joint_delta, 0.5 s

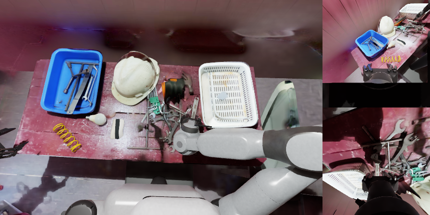R joints 77 63 -110 136 -3 -21 -62, 394 -158 39, 49 -21 -85, 19 97 -13, 35. L joints 159 -36 -143 -101 -37 20 80, 254 558 186, 52 -28 -81, -67 -72 -18, 76. Camera 173 -12 972, 27 1 -96, 3 -100 0

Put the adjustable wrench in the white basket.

R478515476497470474512499 L504489511467543487497499
